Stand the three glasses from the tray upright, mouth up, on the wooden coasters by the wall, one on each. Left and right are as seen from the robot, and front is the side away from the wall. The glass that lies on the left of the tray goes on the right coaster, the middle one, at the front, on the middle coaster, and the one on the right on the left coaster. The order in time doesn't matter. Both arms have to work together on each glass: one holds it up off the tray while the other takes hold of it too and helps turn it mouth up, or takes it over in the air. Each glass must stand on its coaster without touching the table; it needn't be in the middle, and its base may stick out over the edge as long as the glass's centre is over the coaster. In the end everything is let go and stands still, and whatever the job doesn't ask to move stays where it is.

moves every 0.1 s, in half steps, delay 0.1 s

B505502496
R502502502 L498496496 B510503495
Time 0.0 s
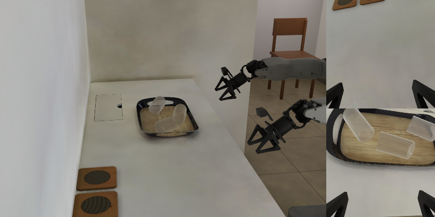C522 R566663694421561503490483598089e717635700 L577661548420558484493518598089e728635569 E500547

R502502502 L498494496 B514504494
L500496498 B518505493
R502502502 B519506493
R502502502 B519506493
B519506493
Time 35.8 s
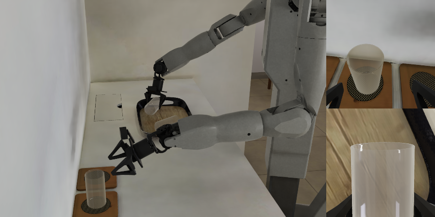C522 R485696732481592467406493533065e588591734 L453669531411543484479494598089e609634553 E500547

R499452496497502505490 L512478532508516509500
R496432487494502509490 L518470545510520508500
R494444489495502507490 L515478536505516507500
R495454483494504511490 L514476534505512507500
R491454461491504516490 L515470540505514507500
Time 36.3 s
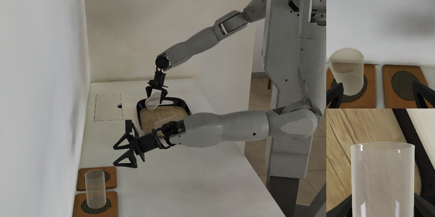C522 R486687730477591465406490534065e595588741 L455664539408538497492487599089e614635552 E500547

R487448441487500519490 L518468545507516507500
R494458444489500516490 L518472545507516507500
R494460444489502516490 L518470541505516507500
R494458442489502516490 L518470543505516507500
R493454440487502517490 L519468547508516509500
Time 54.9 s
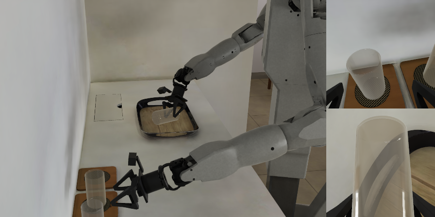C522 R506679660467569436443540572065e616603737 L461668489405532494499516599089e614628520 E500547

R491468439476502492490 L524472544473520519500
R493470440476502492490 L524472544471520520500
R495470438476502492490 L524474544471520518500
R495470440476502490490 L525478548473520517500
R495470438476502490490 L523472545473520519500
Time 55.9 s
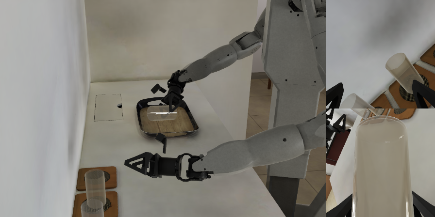C522 R502664632473544414453571552065e610612725 L471655514402503521518563575089e628624512 E500547

R493470440476502490490 L523474549471522518500
R493466438474502491490 L523474547471522520500
R493464438474504493490e486514470 L523472549473522519500
R495468438476502492490e486512470 L521472549473520519500
R493470442478502492490 L522472551473520519500
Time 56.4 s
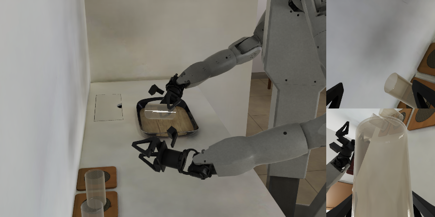C522 R501657619473528408460584537065e608616717 L476649527408494539517583554089e630621507 E500547

R493468438476502492490 L523474549473520517500
R491464441474504493490 L523474549473520517500
R493464438474502493490 L524472551473522519500
R491464441474502493490 L524472551473522519500
R495468438474502491490 L521472549471522520500
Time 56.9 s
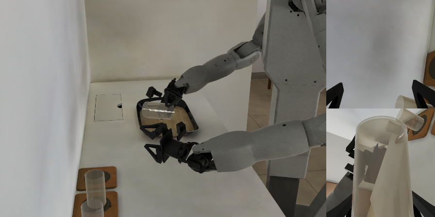C522 R498650605473512404466592521065e606620708 L481644541418491557510595529089e630618503 E500547

R493468440474504491490 L521472549471520520500
R493466440474502493490e490512457 L521472549473522519500
R495466440476502492490e488510457 L524470551473522519500
R494468446478502492490 L521474547473520517500
R493472450480502493490 L516474540479516516500
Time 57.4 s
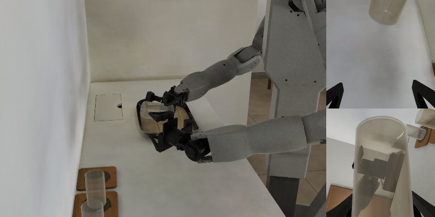C522 R498645591472496404474596504065e604623697 L487638554431495573497600504089e628614497 E500547

R493472461483502495490 L512478530484512513500
R495478471485502497490 L511484524486512511500e485480474
R494482479485504497490 L510484521488510510500e485480474
R495482483487504496490 L505486515487508508500
R497488484489502496490 L502484512489508508500
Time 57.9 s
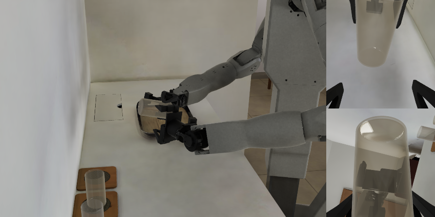C522 R496639583470485406476597492065e603625690 L491636562440500580488599491089e626611491 E500547

R499490486491500498490 L502484512491508508500
R496488489491500498490 L502488510493506505500
R496488489491502498490 L504490509493506505500
R498488488489502496490 L505490513489508508500
R498488490489502498490 L504490509491506508500
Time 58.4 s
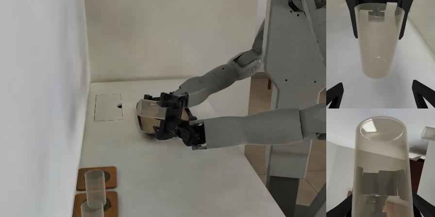C522 R495638580469481407479597487065e603626686 L492634564444503583482597484089e624609489 E500547

R501492494494500499490 L499488504497502505500
R500496498 L498492500
L498494500
L498494500
L498494500
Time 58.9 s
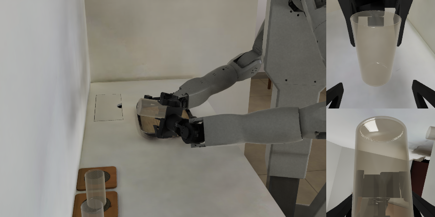C522 R495637579469479407479597485065e603626684 L493634565446505584480596482089e623608488 E500547

L500496500
R500496500
R500496500
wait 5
L490502512500502502500
L480504526
L466500547501502504500
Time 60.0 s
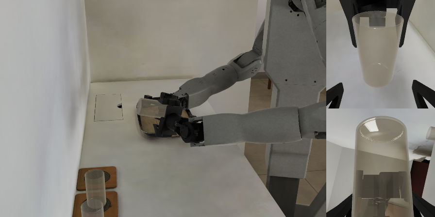C522 R495637579469478408479597484065e603626684 L492633567447504585479596482089e622608489 E500547

L456502557501502504500
L467502543
L472496534
L476500533
L477504529
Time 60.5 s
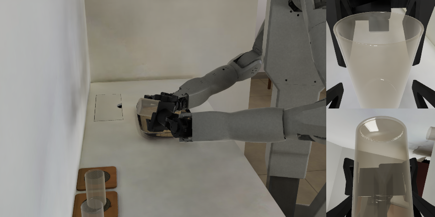C522 R495637579469478408479597484065e603626684 L485633578448503585476596483089e614614495 E500547

L482500526
L492500512500498502461
L496504503500498500461
L500504500500500498474
L500504502500500498486
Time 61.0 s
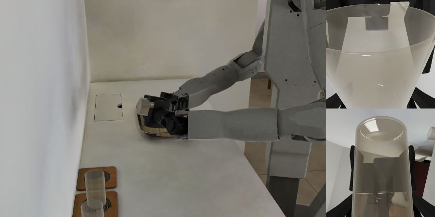C522 R495637579469478408479596484065e603626684 L482633581447503585476595482065e612615498 E500547

L500502502500500500486
L500504502500500500486
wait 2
R498500500500500500526
R500500500500500500526
R500500500500500500521
hold
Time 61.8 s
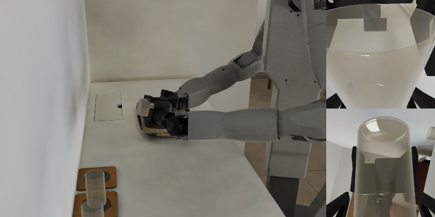C522 R495637579469478408479597484087e603626684 L482634581447503585476595482065e612616499 E500547

L500496498
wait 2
R504504511
R506506521
R514512544 L498500498504498497490
R520520565 L494502499507496497490
R523528579 L485512497519490490490
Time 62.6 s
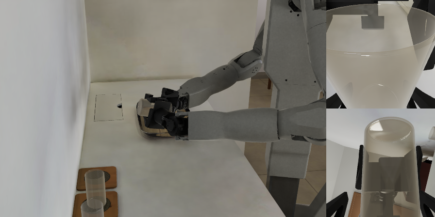C522 R497636583469476408478596482089e604626687 L482634582447503585477596483065e612616500 E500547

R525530581 L475518495528484485490
R526526574 L466524492533480482490
R528524572 L462528493531480482490
R520520555e517488550 L458528492531480482490
R516516542e510488541 L458526492531480482490
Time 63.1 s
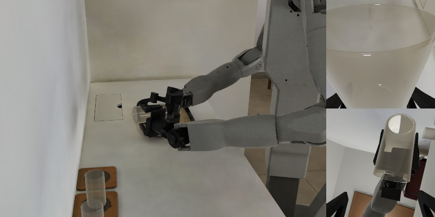C522 R502641600468476408479596483089e611625699 L476640580436492576492600504065e614622510 E500547

R510510521 L458526492531480482490
R503502507 L458528494531480482490
L458528494531480482490
L458528494532480484490e486518554
L460528493532480484490e483516552
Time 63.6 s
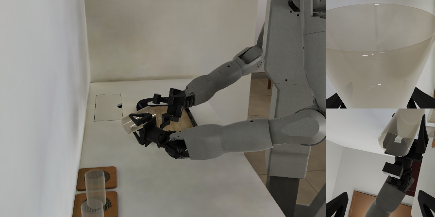C522 R504645605468478408480597484089e613624703 L467648577422485560505595530065e612629524 E500547

L458526492531480482490
L460528493533482482490
L461530497534482484490
Re496494509 L461530497532482484490
Re494494509 L461530497531482482490
